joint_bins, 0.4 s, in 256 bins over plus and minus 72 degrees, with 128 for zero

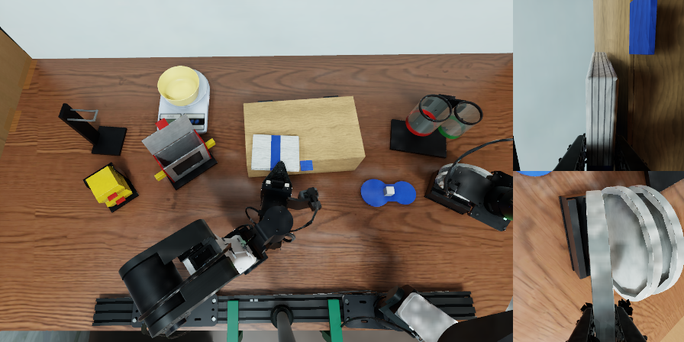R joints -39 76 56 -46 -5 -99, 243 -435 149, 37 -20 -91, 79 -45 42, 8. L joints -56 106 28 67 -44 83, 325 -4 123, 98 -17 -14, -14 3 -99, 14. Camera 64 34 799, 35 3 -94, 1 -100 -3

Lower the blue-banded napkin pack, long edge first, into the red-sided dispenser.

128 131 130 128 128 129 0 128 128 128 128 128 128 17
